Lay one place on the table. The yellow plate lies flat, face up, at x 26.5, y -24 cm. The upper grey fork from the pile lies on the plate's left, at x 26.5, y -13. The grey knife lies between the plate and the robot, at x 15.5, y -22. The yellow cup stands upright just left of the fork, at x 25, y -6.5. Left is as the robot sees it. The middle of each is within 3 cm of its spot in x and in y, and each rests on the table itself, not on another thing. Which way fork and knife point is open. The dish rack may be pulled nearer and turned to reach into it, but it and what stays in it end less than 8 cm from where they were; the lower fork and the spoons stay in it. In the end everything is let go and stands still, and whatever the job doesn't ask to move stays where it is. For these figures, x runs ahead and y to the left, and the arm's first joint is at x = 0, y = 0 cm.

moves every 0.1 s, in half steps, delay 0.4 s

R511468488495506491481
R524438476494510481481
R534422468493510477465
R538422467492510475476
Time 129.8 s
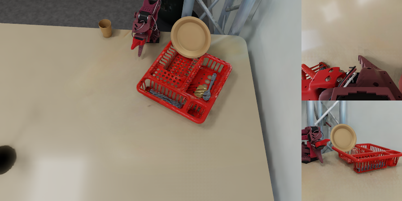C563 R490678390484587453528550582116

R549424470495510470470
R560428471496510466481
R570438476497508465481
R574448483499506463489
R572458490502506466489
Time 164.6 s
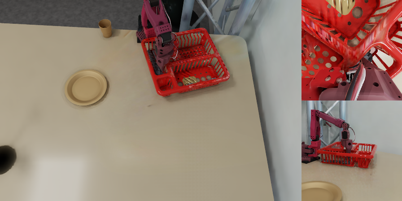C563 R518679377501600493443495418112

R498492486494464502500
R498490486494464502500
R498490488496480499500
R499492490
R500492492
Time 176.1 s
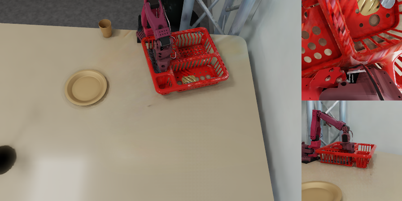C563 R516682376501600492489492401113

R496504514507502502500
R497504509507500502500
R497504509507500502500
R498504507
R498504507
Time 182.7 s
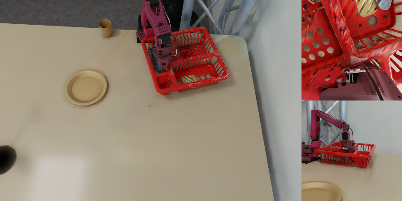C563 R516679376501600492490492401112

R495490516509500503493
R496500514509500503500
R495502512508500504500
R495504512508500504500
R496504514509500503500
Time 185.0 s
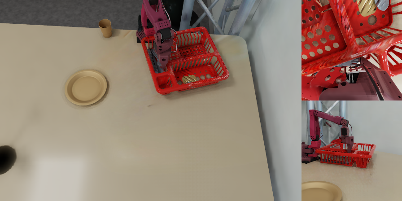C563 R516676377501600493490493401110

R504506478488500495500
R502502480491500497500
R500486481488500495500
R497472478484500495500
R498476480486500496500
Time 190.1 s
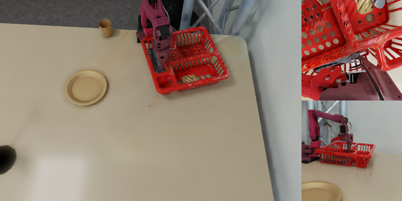C563 R515672378501600493489493401103

R489484506500506500465
R491486505500506500474
R492488502497506499461
R492488502497506499474
R494492500497504499484
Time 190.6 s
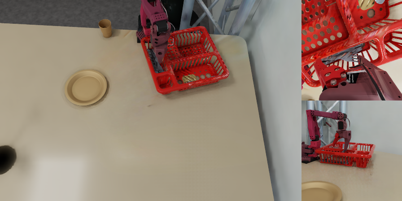C563 R512668380500600495488495401066

R502492485487502498500
R503494482489502497500
R503492482489500497500
R503492482487500498500
R502492485487500498500
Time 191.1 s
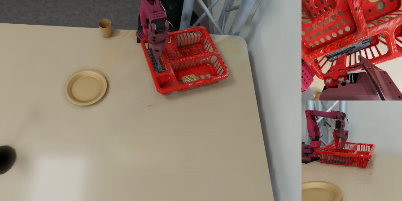C563 R510667384498600504485504401024

R502494487489500497500
R501496489491500499500
R500498494
R501498496
hold
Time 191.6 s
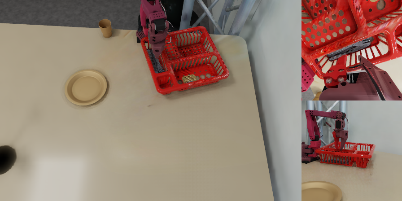C563 R510667384498600504485504401023

hold
hold
R511516501500500500485
R522534504500502500485
R528530510504500501490
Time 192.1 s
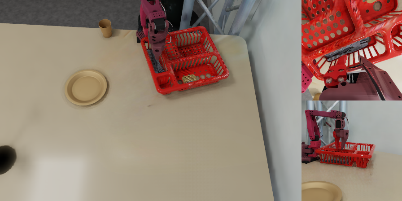C563 R510667383499600501485501401023

R531518511504496501500
R533508511503494501500
R535506510504492501500
R537504511504492501500
R537504511504492501500
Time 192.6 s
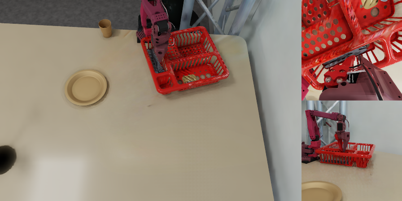C563 R514670382500600497483497401005

R538502513503490501500
R536502516503492501500
R521502508503488501516
R506502498500484500516
R498502492498482501535
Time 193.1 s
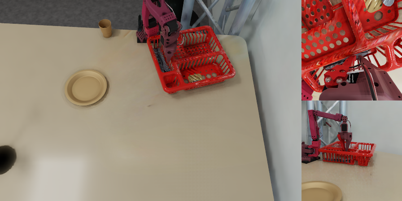C563 R522671384500600498487498401004

R492504488498480501526
R498506482496482499540
R503508482496488499527
R504508486497490499517
R503506489498492501527
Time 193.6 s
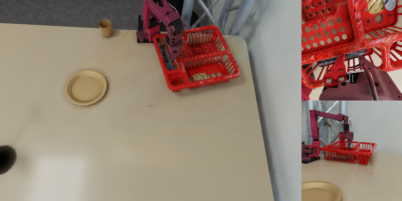C563 R525671384501600496499496400033

R503508489498492501524
R505508488498492501516
R505508488498492501500
R502504493
hold
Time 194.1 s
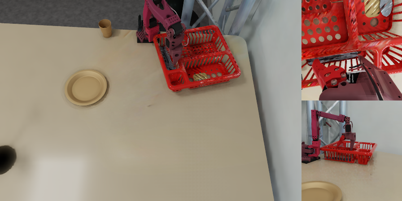C563 R526672380503600493509492401080

hold
R499504503
R499504503
hold
R497518505503500501519
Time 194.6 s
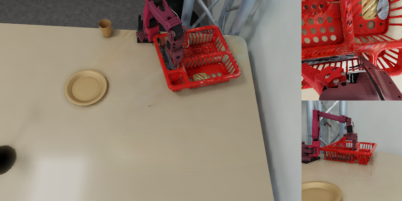C563 R527673377504599491513490401089

R494532508505500503519
R494524508505500503514
R497516505503500501507
R497518505
R495512512505500503500
R496504514
R497502516505500503500
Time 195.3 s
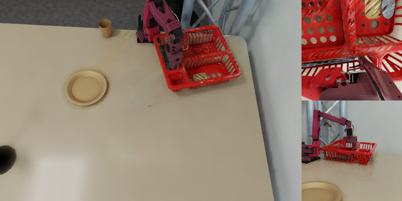C563 R527676378504600492513491401109

R497500518508500504500
R497496518505500503500
R495496518506500505500
R497492516506498505500
R497490516506498505500
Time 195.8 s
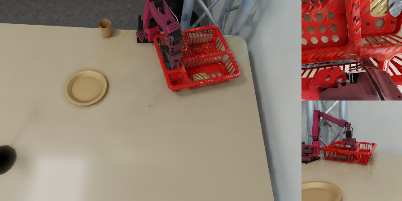C563 R526679379502600494513494401112

R498494513
R499500511505498503500
R499502511505498503500
R499500511505498503500
R499500511505498503500
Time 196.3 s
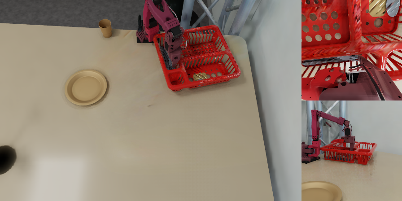C563 R525676380503600493513492401112

R499502511506498505500
R499502511
R499502509
R498502507
R499502504
R499502504
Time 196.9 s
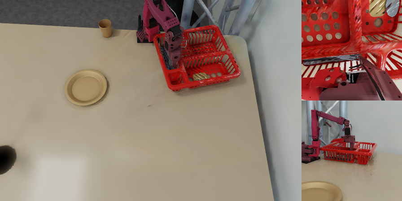C563 R525675380503600493513492401112

R499502504
R499502503
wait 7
R494502500500504500500
R487502498500506500500
R482502497500508500500
R480502498500508500500
R485508498500506500500
R489512497
R492516496
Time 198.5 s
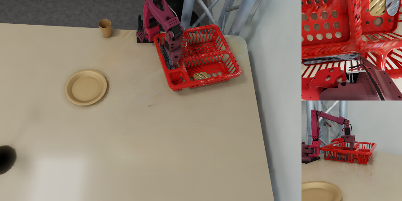C563 R525675381503600493513493401112

R494516495
R496514493
R497512490
R498508486497502499500
R499506484495502497500
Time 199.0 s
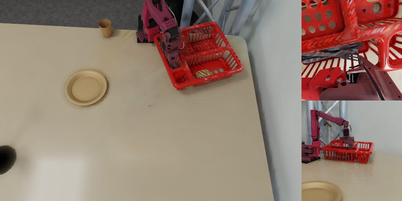C563 R523677381502600494509493401112

R500502479492502496500
R500500475488502495500
R500496475487502493500
R502494479488502495500
R500494479490504495500
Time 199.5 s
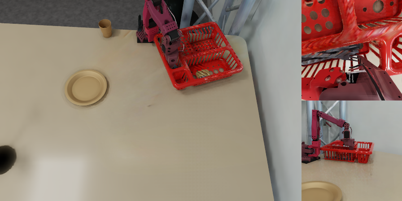C563 R523679380501600495509495401112

R500494479488504495500
R500494479488504495500
R500494479488504495500
R502494485491502497500
R503496489493500498500
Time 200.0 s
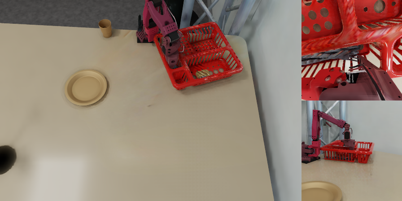C563 R523680380501600496510496401112

R502496493
R501498496
hold
hold
hold
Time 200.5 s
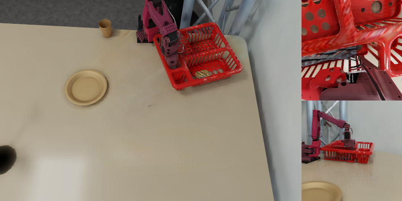C563 R523680379502600494509494401112

hold
R507502502502496499500
R512506505503492501500
R509504510505494503500
R505502515505496503500
R502500518505496503500
R500500519505496503500
R502494518505498503500
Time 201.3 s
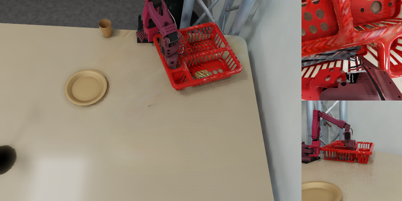C563 R523680378502600494509494401112

R501488516
R500486515505496503494
R500486515508496504494
R501484516508498504485
R503482516505496503488
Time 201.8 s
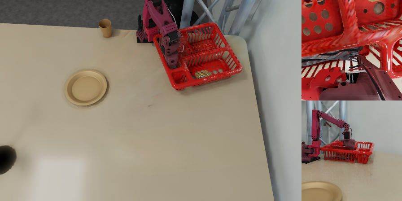C563 R523680380502600494510494401112

R501482516505496503481
R501482516505496503487
R502490514505496503492
R504498511505496503500
R504500511505498503500
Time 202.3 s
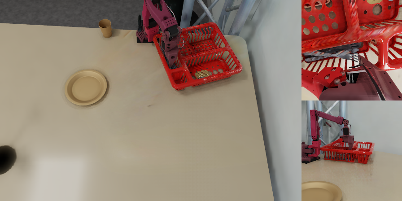C563 R522675381502600494510494401097

R503502510505498503500
R501502510505498503500
R503500510505496503500
R500502508
R500502506
R499502504
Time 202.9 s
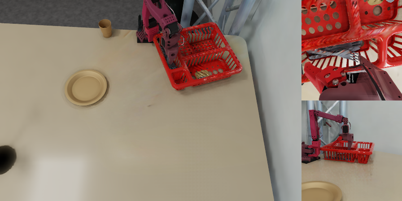C563 R522673382502600495511494401085

R499502504
R499502504
hold
R499500503503500501480
R499498504503500501480
R499498504500500500468
R502494493492502496479
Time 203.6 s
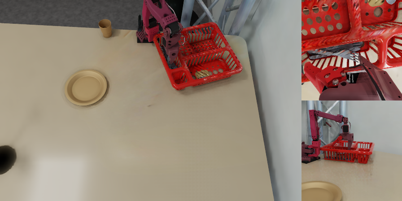C563 R523672382502600495512495401085

R502492493495502497469
R502494493495502497478
R502494493495502497478
R503498491494500495485
R505498488492500496486
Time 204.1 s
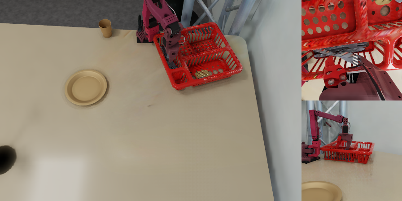C563 R522673384499600500513500401046

R505500488492500496487
R505500488492500496487
R505498488492500496490
R505500488492500496490
R505500488492500496490
R505498488492500496490
R503500489492500496490
R505500488492500496490
R505498488492500496490
R503500489492500496490
R505500488492500496490
R505500488492502496490
R503500489492500496490
R505498488492500496490
R505498488492500496490
R505500488492500496490
R505500488492500496490
R503500489492500496490
R505500488492500496490
R505500488492502496490
R503500489492500496490
R503500489492500496490
R505498488492500496490
R505498488492502496490
R505500488492502496490
R505500488492500496490
R503500489492500496490
R505500488492500496490
R505500488492500496490
R503500489492500496490
R503498491492500496490
R503498495492500496490
R503496495492500496505
R503496495494500495500
R503494495495502497507
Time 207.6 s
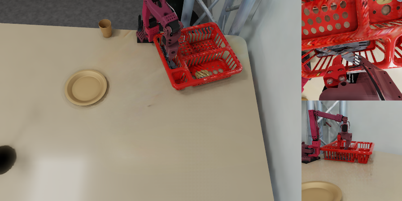C563 R522672385498600501512501401034

R501492497
R502488499495500497500
R503484501495500497500
R501482502495500497490
R501482504495500497490
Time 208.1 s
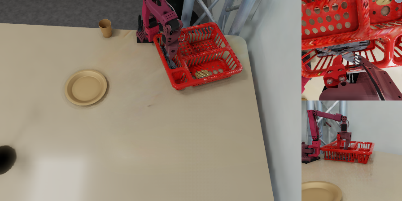C563 R522671386499600499512499401033

R503482503494502495492
R503484501492502496494
R503484501492500496491
R503484501494500495492
R502486499494500495489
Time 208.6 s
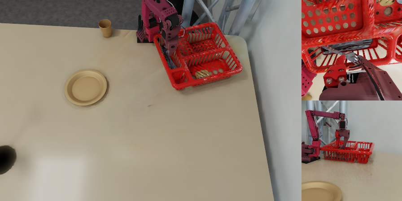C563 R521668388499600500513500401026

R504488499492502496491
R504488499492502494490
R504488499492500496491
R504490499492502496486
R504490499492502496487
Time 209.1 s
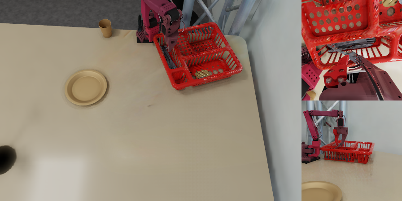C563 R521665391498600501513501401017

R503490497487502492489
R504490499484500488490
R503492501484500488491
R504490499484502488491
R505492494487502492491
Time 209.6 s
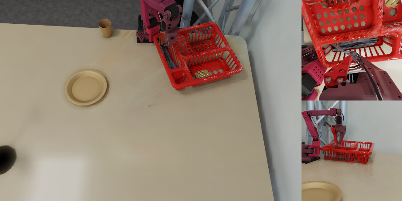C563 R521662394498600501513501401011

R505496490491502492492
R505498490492502494492
R505498490492502494492
R505498490492502494492
R507498489492502494492
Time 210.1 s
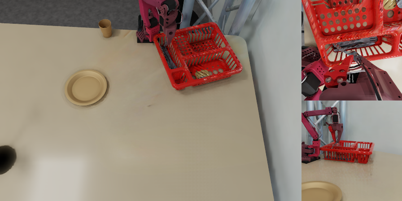C563 R520661396503600495513495401009

R505498490494502495492
R504498492495500497492
R503496501487498492492
R500492508481498485492
R499490511478496482492
R499488511473494479492
R497486505471492480492
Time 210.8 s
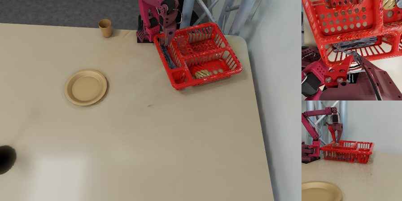C563 R520661396504600493513493401009

R498482501471492482492
R496470489472498484494
R492460482470500486500
R488446470472510490500
R487436460472516492500
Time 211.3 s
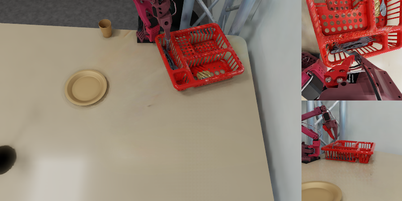C563 R520657398522593470512467406006

R484432455473520494500
R479428454473522494498
R486458475485512498498
R494488494
R496498501
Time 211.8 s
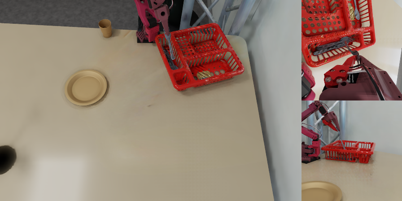C563 R519645391528580447502444417003

R496498501
R496498501
R496498501
hold
hold
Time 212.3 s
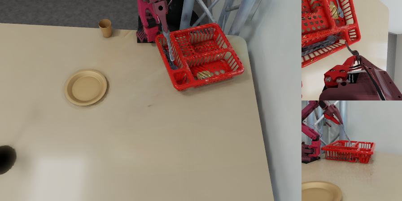C563 R517638386526574438494437423003

hold
hold
R494502495501514491498
R488502489503530482498
R485502486502536480498
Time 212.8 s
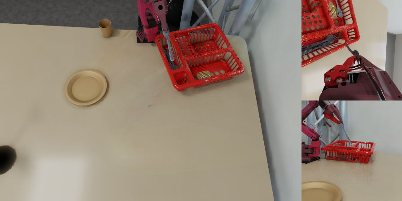C563 R517638386526573437495436424003

R487502485500534479498
R487504485500534479498
R485502486500534479498
R483502486500534479498
R483502486497534478498
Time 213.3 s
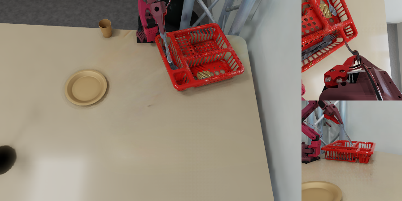C563 R514638384521573435475439425003

R485502486497532478498
R486502488497532478498
R484504488497532478498
R481504487495532477498
R483506486495532477498
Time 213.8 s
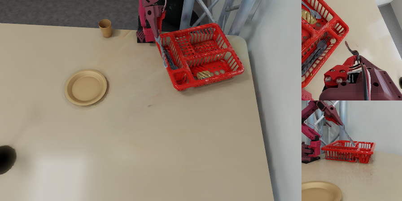C563 R510639381513570430443448437003

R484508488497532476498
R482508489495532477498
R482510489495532477498
R484512488494532475498
R484514488494530475498
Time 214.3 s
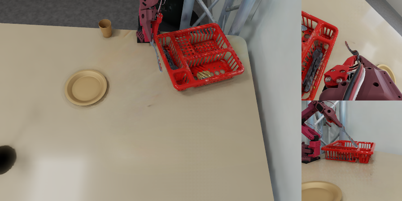C563 R506640378506567426418461459003

R482514489493530477498
R482516489492530475498
R482516489492530475498
R482516489492530475498
R481516491492530473498
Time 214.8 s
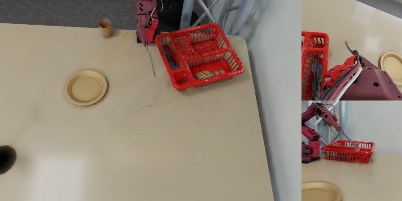C563 R501644375498563423403479486003

R481516491492530475498
R481518491492530475498
R481518491490530474498
R479516492490528474498
R479516492488528476498
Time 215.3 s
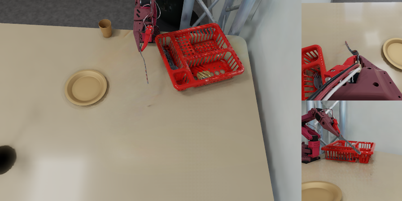C563 R497648372491561421401500511003

R479518492488528476498
R477518495490528474498
R477518495490528474498
R477520495488528474498
R477522495488528474498
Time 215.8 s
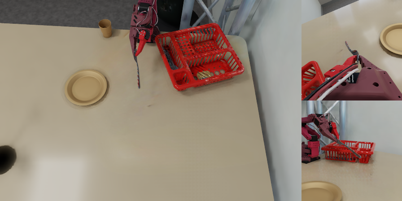C563 R491652370482556419411526537003

R477522495487528473498
R480520496487526473498
R480522496487526473498
R480524496487524473498
R480524498487524473498
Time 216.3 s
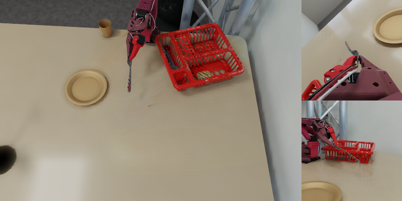C563 R485656368474551418431550553003

R482524497485524473498
R482526497485524473498
R485526498485522473498
R485526498485522471498
R484528497485522471498
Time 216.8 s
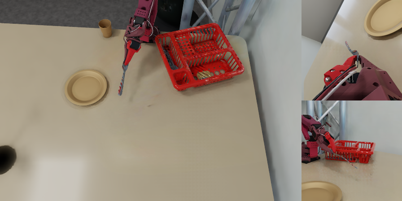C563 R480661367468547418459571557003

R484528497483522472498
R485528498482522470499
R485526498483520472498
R489526497486516477498
R492522494489510485498
